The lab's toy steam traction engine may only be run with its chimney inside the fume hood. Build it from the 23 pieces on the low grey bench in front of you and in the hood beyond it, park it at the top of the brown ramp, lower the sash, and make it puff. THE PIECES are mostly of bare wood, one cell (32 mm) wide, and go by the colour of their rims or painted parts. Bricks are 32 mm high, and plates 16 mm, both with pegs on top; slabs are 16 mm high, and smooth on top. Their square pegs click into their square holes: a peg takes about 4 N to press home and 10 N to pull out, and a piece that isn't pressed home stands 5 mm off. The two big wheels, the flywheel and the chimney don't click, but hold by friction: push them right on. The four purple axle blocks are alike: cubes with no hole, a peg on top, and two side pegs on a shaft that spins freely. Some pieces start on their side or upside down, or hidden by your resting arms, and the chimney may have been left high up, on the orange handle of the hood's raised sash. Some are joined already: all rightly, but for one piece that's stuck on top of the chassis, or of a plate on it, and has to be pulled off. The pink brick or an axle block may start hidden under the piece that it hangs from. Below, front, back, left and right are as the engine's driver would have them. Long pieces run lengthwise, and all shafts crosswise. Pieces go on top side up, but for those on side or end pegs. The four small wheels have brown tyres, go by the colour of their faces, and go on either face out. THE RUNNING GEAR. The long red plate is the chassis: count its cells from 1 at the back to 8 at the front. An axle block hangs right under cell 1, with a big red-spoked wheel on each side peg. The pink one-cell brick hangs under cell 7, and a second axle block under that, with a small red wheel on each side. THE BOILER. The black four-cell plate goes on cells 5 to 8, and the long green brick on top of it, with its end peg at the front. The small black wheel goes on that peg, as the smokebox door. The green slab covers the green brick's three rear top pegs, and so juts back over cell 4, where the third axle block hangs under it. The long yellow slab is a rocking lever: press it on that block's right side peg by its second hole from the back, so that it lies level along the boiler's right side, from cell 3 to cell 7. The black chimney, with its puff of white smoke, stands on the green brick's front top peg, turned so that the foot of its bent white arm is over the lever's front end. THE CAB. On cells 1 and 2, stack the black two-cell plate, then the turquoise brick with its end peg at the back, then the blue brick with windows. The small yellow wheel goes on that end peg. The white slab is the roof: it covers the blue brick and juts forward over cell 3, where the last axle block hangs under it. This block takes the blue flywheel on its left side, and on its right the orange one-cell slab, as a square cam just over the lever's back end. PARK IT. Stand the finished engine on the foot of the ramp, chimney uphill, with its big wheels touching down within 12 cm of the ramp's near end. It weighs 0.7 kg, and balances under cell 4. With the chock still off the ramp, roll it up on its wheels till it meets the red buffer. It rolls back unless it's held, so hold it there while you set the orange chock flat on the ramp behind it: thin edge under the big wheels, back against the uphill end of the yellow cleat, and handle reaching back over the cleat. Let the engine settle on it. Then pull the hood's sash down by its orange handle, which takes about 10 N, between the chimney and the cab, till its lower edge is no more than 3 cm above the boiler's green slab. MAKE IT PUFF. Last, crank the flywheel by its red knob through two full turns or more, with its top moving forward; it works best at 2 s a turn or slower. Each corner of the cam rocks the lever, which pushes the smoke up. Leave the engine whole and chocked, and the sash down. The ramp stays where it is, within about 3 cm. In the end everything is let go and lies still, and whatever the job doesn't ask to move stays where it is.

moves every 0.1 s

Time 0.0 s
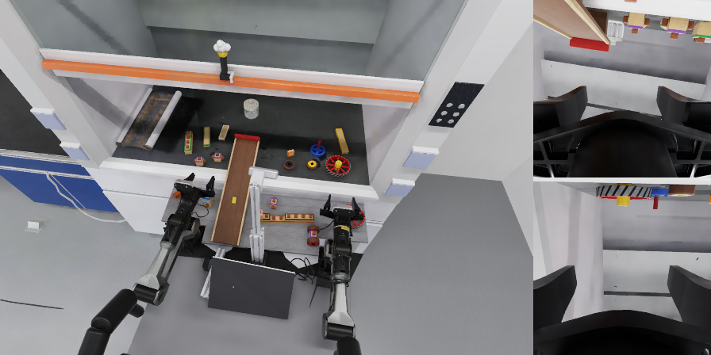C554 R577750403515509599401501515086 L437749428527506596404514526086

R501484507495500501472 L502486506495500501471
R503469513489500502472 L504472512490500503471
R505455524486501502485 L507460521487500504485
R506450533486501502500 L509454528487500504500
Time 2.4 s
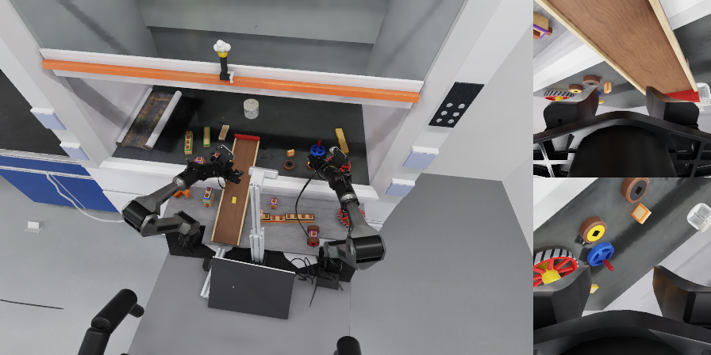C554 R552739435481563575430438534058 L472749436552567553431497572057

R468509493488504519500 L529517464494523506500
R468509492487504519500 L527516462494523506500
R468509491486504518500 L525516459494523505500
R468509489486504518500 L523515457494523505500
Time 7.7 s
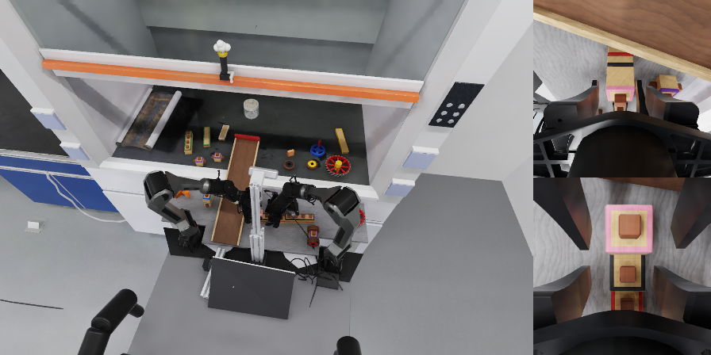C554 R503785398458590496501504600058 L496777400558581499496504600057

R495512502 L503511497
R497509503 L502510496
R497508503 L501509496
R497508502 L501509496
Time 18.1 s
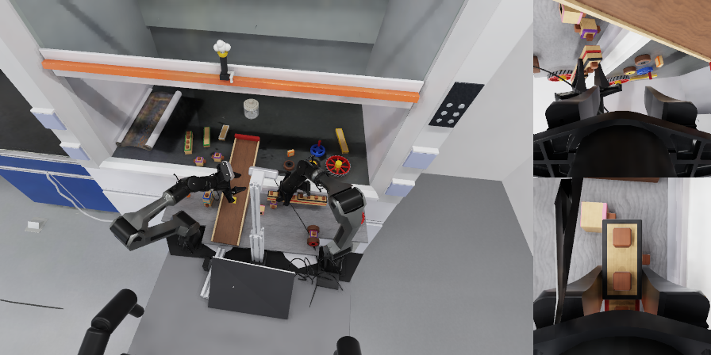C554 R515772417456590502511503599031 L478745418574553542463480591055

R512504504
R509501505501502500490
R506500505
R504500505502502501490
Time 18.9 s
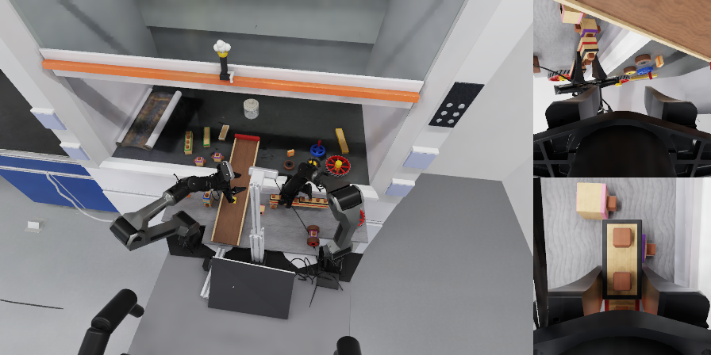C554 R517778416458591499511506599031 L478745418574553541463480591055

R503496505503502501490
R503494505503502501490
R503494505502502502490
R503493504502501502490
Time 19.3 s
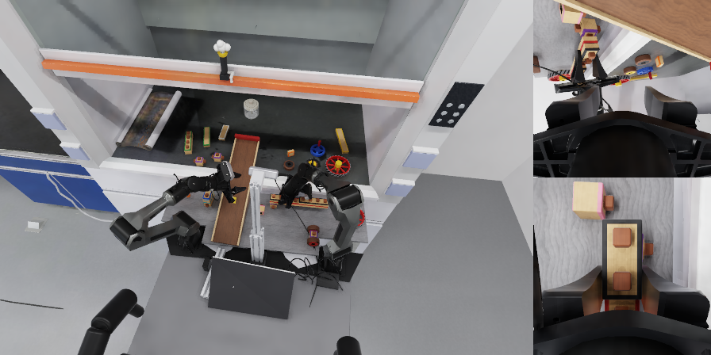C554 R517778417458591500512505599031 L478745418574553541463480591055

R503493504
R502494503
R501494502
R500495501
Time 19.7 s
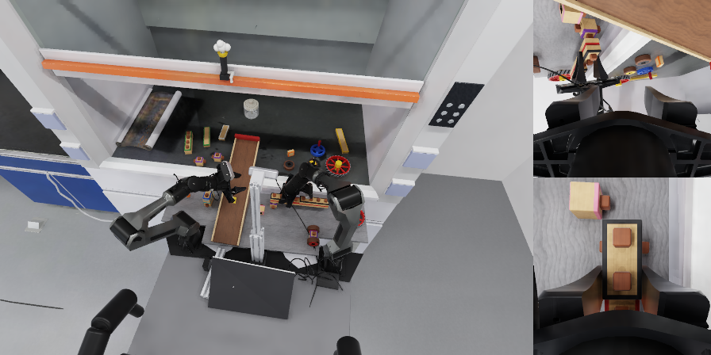C554 R518777418457590502512504599031 L478745418574553541463480591055

R500497500
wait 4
R500500500
R501500500501501500490
R501502500
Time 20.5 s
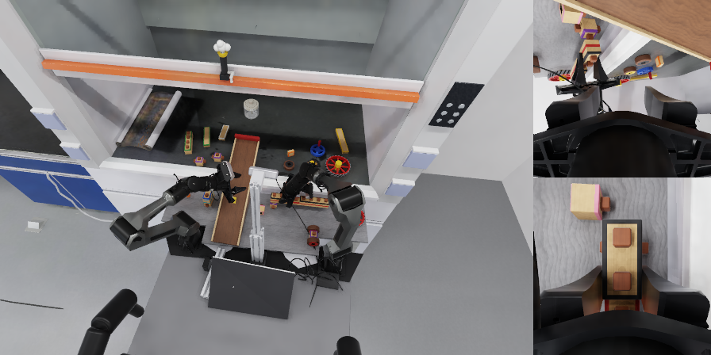C554 R518777417456590502512504599031 L478745418574553541463480591055

R500504500
R500505502
R499505503
R499505502
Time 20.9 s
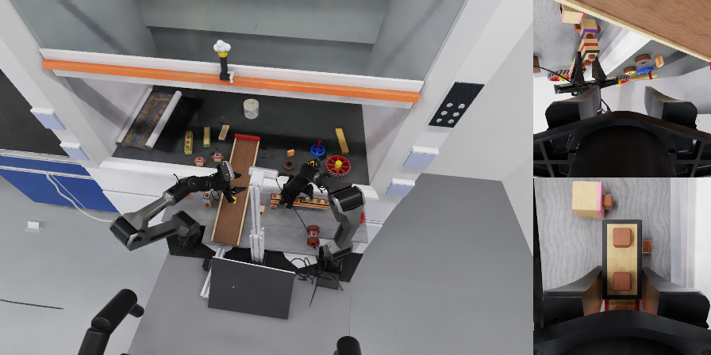C554 R518778417456590502513504599031 L478745418574553541463480591055

R500505502
R500506502
R499507502
R499506502
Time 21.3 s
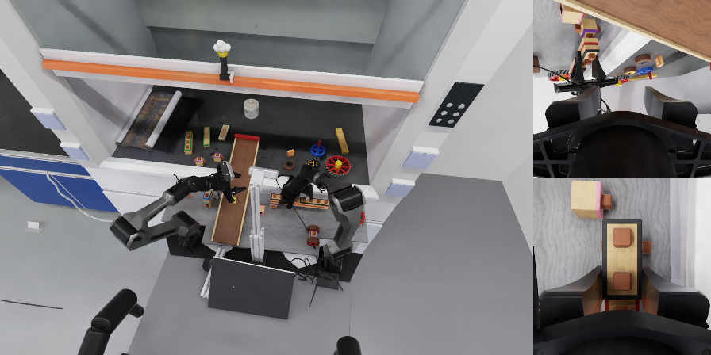C554 R518778417456590503513503599031 L478745418574553541463480591055

R500506502
R500505501
R500505501
R500505501
R500505501
R500504501
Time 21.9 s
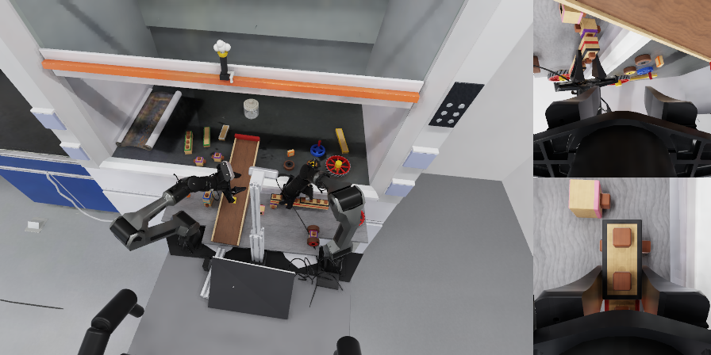C554 R518779417456590503513503599031 L478745418574553541463480591055

R499503500
R500503501
R500503501
R500503500
R500502500
R500502500
R500502500
R500502500
R500502500
R500502500
R500502500
R504511495497499497490
R508520489495498495490
R511526484493497494490
R515532479491496492490
R514528481492497492490
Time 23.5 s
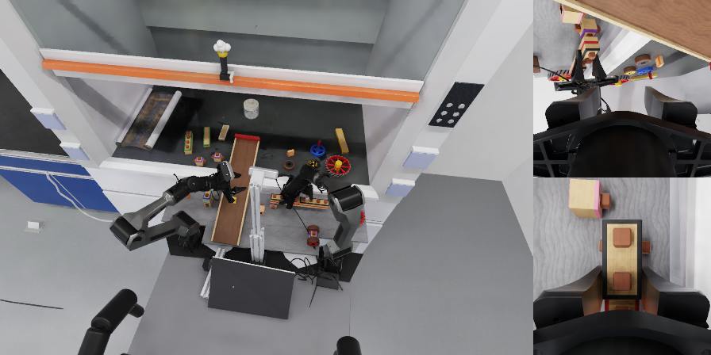C554 R518779417456590503512502599031 L478745418574553541463480591055

R513527481492497493490
R508519488494499496490
R503510494497500498490
R501505498499501499490
R499500501500502500490
R499502501
R500505500
R500505500
R500505499
R500505499
R500505499
R500505499
R500505499
R500505499
R500505499
R500505499
R500505499
R500505499
R501499499
R501493500
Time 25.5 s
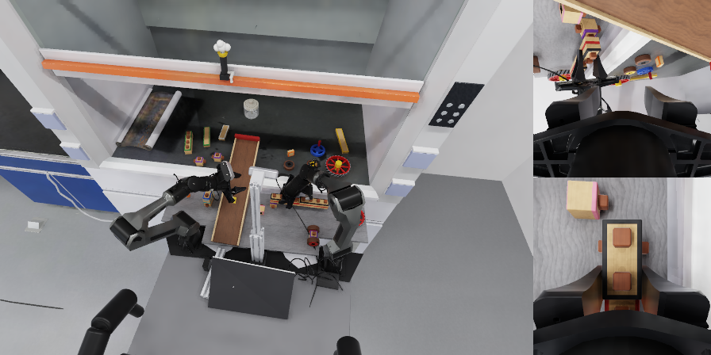C554 R518779418456589504513502599031 L478745418574553541463480591055

R501491500
R501489499
R500488499
R500489498
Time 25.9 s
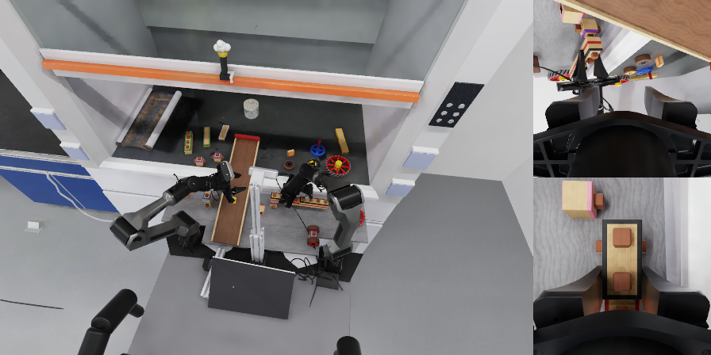C554 R518779418457590503515503599031 L478745418574553541463480591055

R500490498
R500490498
R499490498
R499490498
R500491498
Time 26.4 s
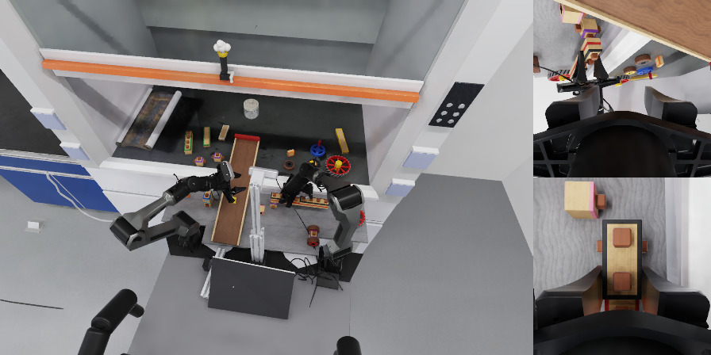C554 R518778418457590503514504599031 L478745418574553541463480591055

R500493499
R500495500
R500497500
hold
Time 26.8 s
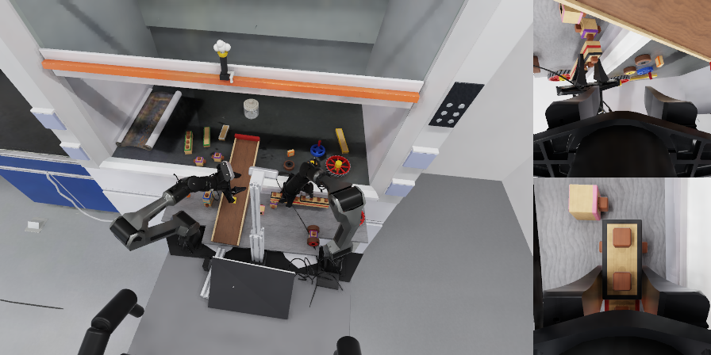C554 R518776418457590503514503599031 L478745418574553541463480591055

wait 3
R500502502
R500503503
R500505503
R500506502
R499508502
R499510502
R499510501
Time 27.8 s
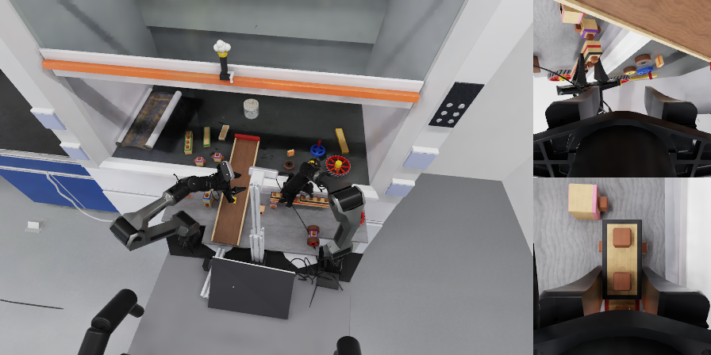C554 R518776418457590503513503599031 L478745418574553541463480591055

R500511500
R500511499
R499511500
R499510500
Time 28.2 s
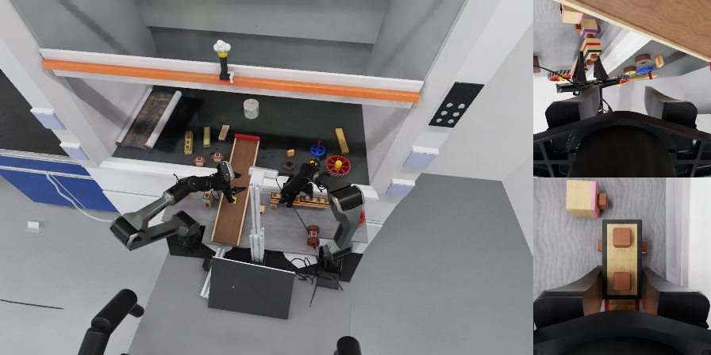C554 R518778418457590503513502599031 L478745418574553541463480591055

R499510500
R499509499
R499508499
R499507499
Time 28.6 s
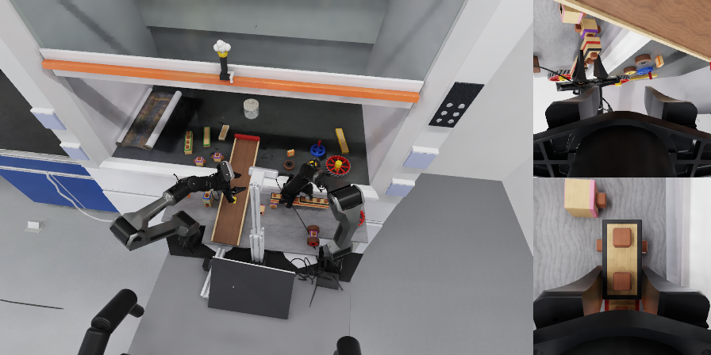C554 R518779418457590503513502599031 L478745418574553541463480591055

R500507500
R500507500
R500505499
R500503499
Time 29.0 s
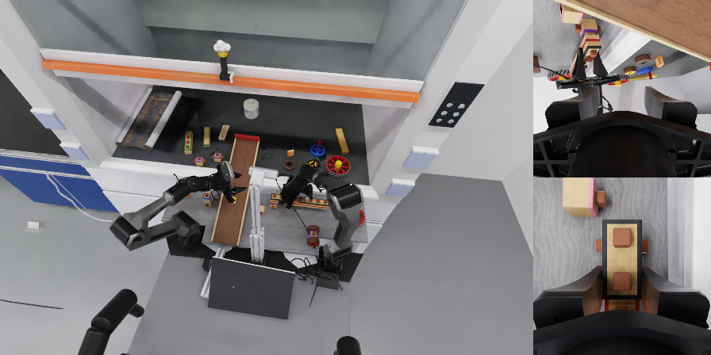C554 R518780418457590503513503599031 L478745418574553541463480591055

hold
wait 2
R503509495498499498490
R506517491496498496490
R508521488495498498490
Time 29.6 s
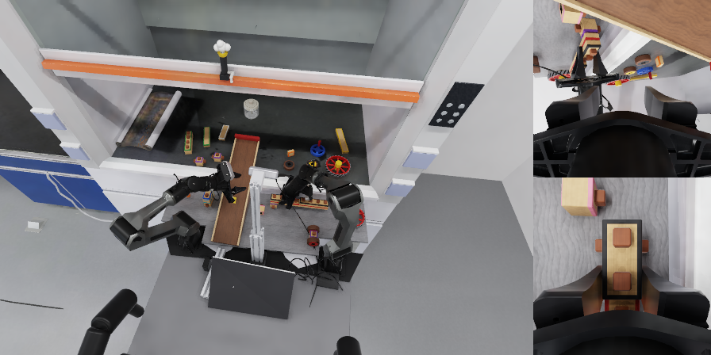C554 R518781418457590503513503599031 L478745418574553541463480591055

R510524486495497501490
R509520487496497500490
R508519486495497497490
R508517486494498492490
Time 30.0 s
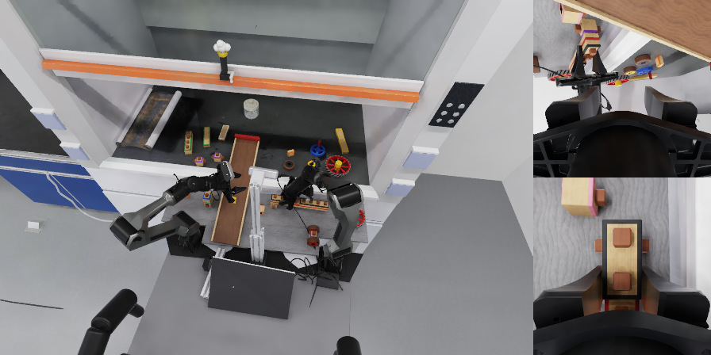C554 R518781418453588503513504599031 L478745418574553541463480591055

R508516486493498488490
R508515486493497486490
R509515487493497485490
R510516488492498490490
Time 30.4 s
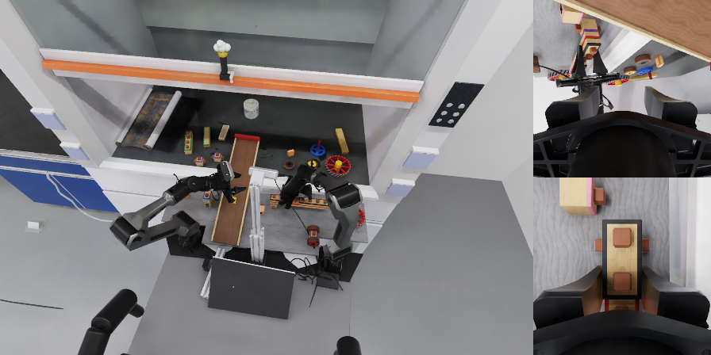C554 R518781418460592502514503599031 L478745418574553541463480591055

R511518488491498495490
R511519488494497500490
R510520487496497503490
R510520486498498500490
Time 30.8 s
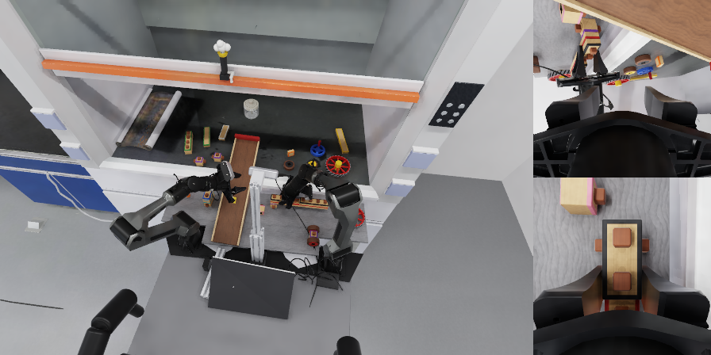C554 R518781418456590502513504599031 L478745418574553541463480591055

R509518485499498496490
R506513489497499495490
R504509493496499496490
R501503497497500498490
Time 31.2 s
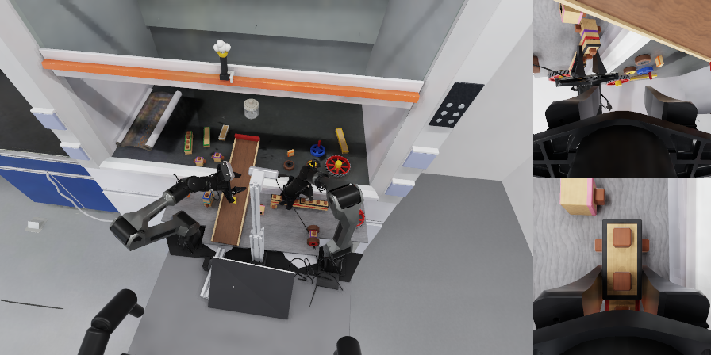C554 R518781418456590504514503599031 L478745418574553541463480591055

R499498502500501500490
R499499501
hold
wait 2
R500500501500500499523
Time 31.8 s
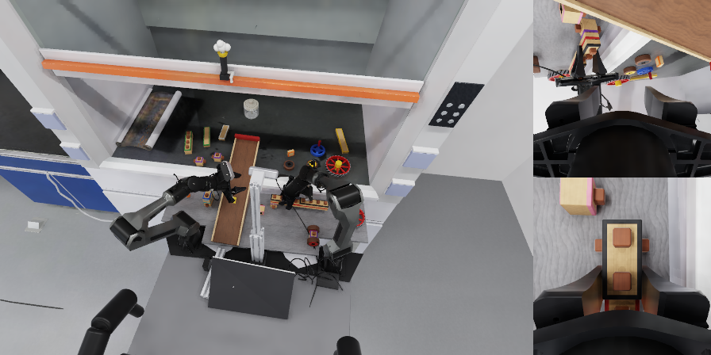C554 R518781418456590504514503599034 L478745418574553541463480591055

R500500501500500499523
R500499501500500499516
R501499502
R501499501
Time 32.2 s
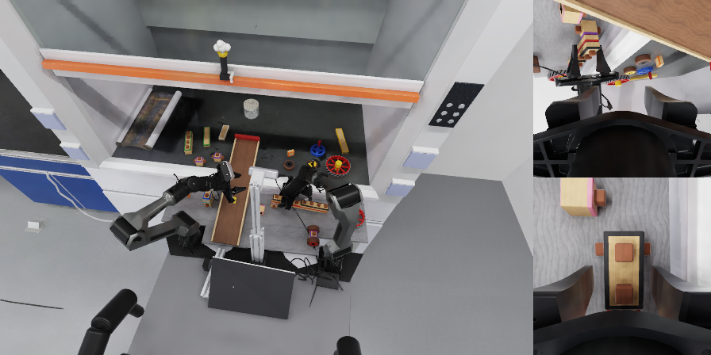C554 R518781418457590503514503599053 L478745418574553541463480591055

hold
hold
R504489499 L507483504502501498500
R507479498 L515467508504503497500
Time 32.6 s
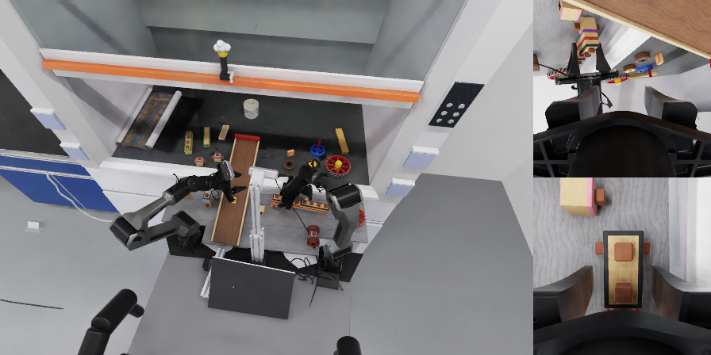C554 R518780418457590503513503599053 L479742418575551542464479591055

R513463500504499501500 L522449512506504495500
R517450502508499500500 L525443514506504494500
R522444504514498498500 L526441513506504494500
R525442505519497496500 L526440512506504494500
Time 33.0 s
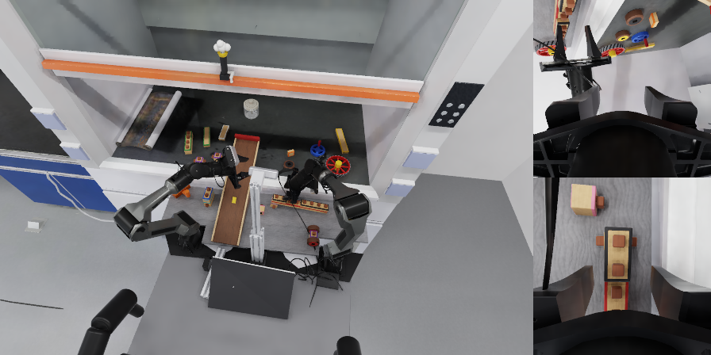C554 R523765419458590512511493599053 L487723423580542542466474590055

R527446506522498495500 L526439510506504493500
R528449507524499495500 L527440510506505493500
R530456512524501495500 L533443509505506495500
R531460516525503494500 L540448509503507496500
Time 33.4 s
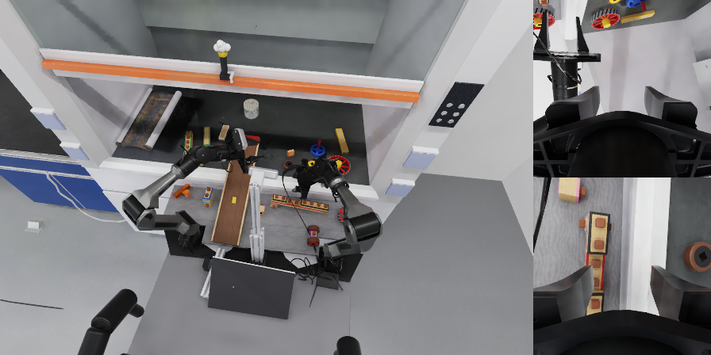C554 R532750420462587531509470595053 L498705428585535539471470591055

R530470520522505495500 L543466507500507499500
R528478525521506495500 L542481505498507501500
R527484528520507496500 L541490504497506503500
R519489522515505497500 L525492502498504502500
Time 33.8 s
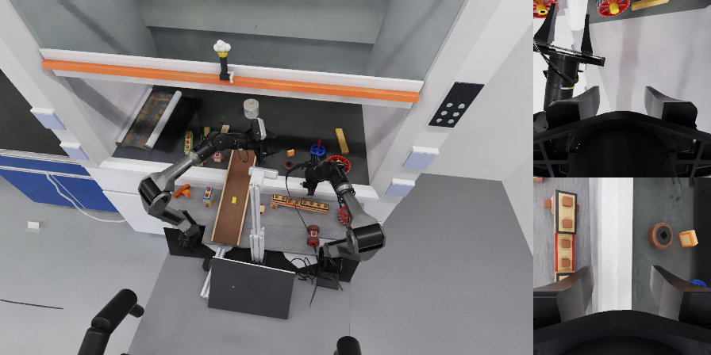C554 R540744424468582548513453588053 L514701431587540530480472594055

R521489523515505496500 L524494500499503501500
R524489526516506496500 L528495499499504502500
R529487530519508495500 L535496498498505502500
R522489524516506496500 L522494498499503501500
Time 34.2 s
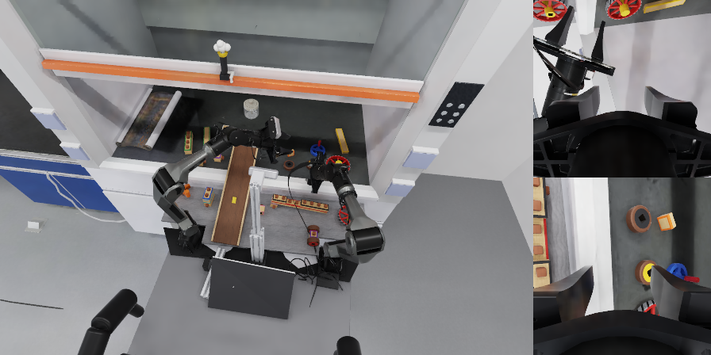C554 R546743429474577558517444581053 L525704432586546524487475596055

R523487523516506495500 L521495496499503501500
R527485524518506495500 L524495495499503501500
R532482526520508494500 L531497494499504501500
R524484522517505494500 L520493495
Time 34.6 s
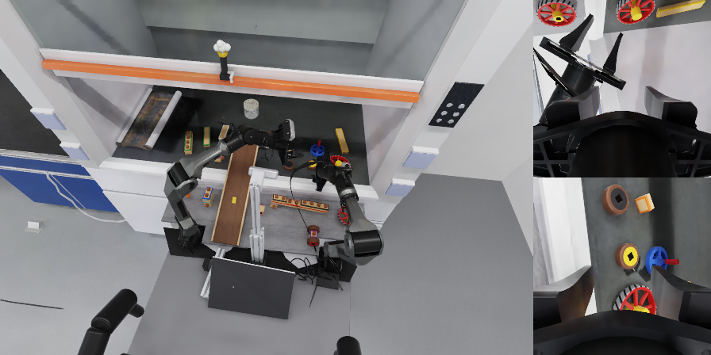C554 R553742434480571568520435573053 L536710431584552518493478597055

R524482520517505494500 L518495494500502500500
R528480520518506492500 L520496492500503500500
R533477521520508491500 L526498490499503501500
R525479518517506493500 L516492492
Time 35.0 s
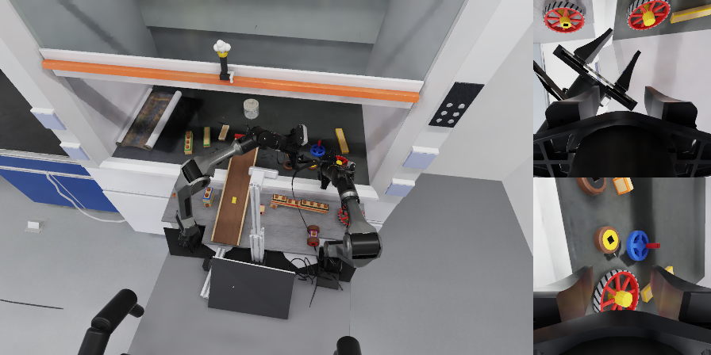C554 R560740437488564576521427565053 L546718430581557512498481598055

R524477515518505493500 L511496492500501500500
R525475513519505492500 L511499491500502501500
R528473513522505490500 L514504489499502502500
R521475512518504491500 L508495491
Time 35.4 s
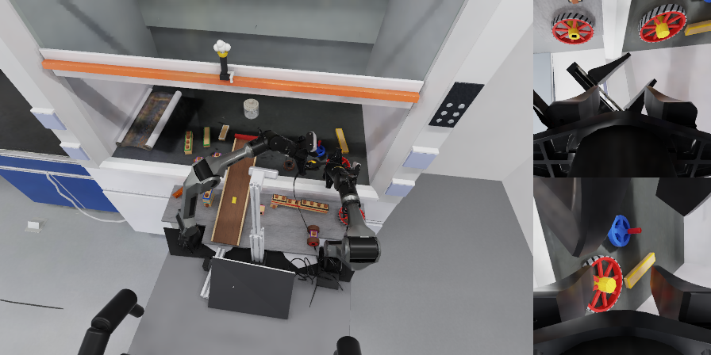C554 R566737438495556583521419555053 L553727428577564508502485599055

R518473509519503490500 L502498491500501501500
R517471506520503490500 L500501491500501502500
R518468504522503490500 L500507489499501504500
R514471505519502492500 L498498491
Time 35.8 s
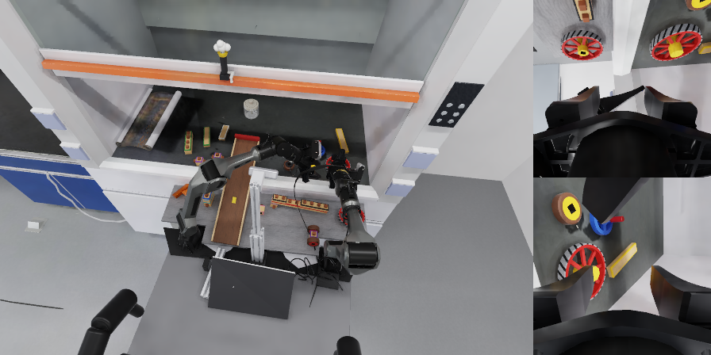C554 R570735438501546589517412545053 L555738426571570504505489599055

R511470503520501491500 L496499491499500502500
R510469501521501489500 L495502491499500503500
R511466499523501488500 L494509489499501505500
R509469501519501489500 L493503490499501503500
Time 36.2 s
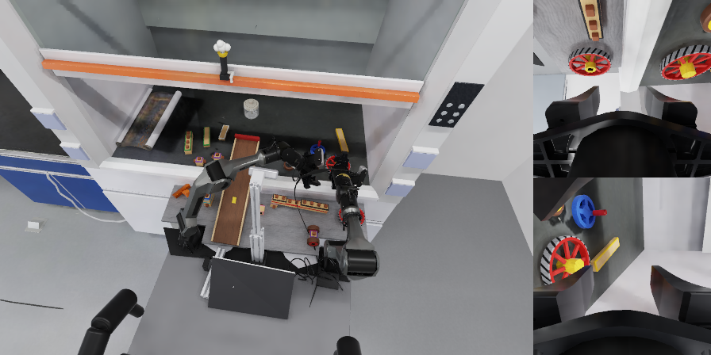C554 R573732436504535594513407534053 L556748423565576501507493600055

R507468499520500489500 L491504490499501504500
R506466497521500488500 L491507489499501505500
R507464494523501487500 L491512487498501506500
R506467497520501489500 L491504489499501504500
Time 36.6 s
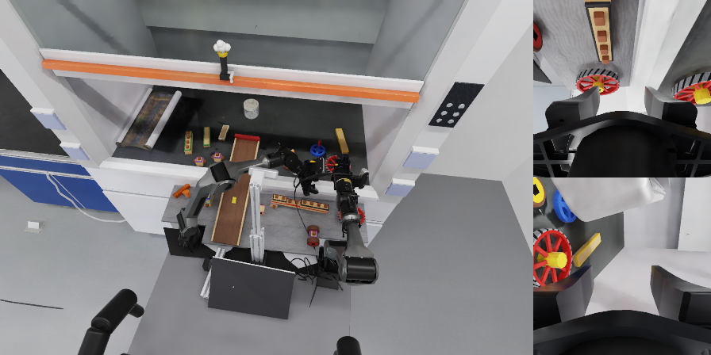C554 R574728433506523597506403523053 L555759420558582497508498600055

R505467495520501489500 L490505489499501505500
R504466491522501489500 L489507489499501506500
R504465489523501488500 L488509488499501506500
R504469494519501490500 L489509488499501506500
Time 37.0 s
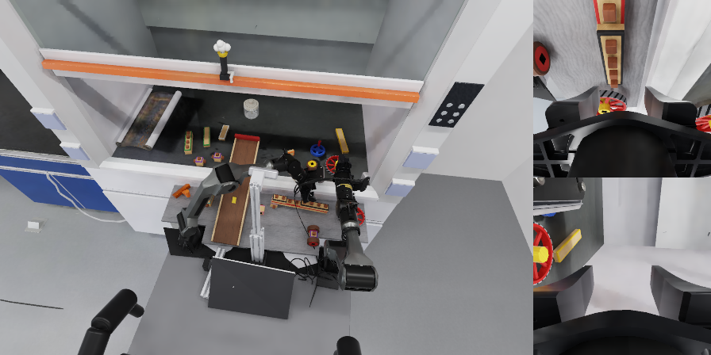C554 R575725430508510599500401510053 L554770417550587494509502600055

R503473499514501492500 L491504490500501504500
R502476501511500494500 L492498492500501503500
R501477501510500494500 L493493494
R501478502510500495500 L494485496
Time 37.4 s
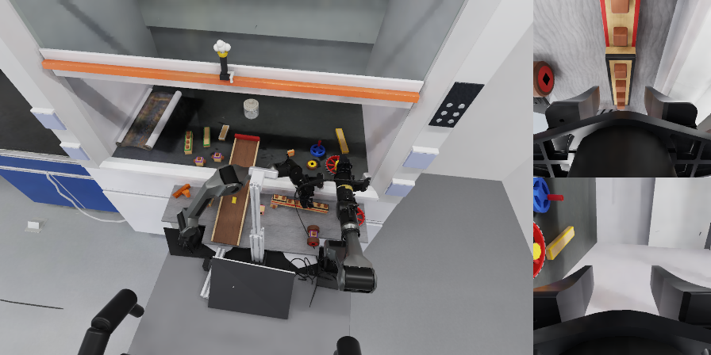C554 R575724430508507599498400508053 L552778415544589491510505599055

R501478502510500495500 L496483497
R501480502510500495500 L499482498
R500484502508500496500 L500482499502500498500
R500489501505500498500 L500483498
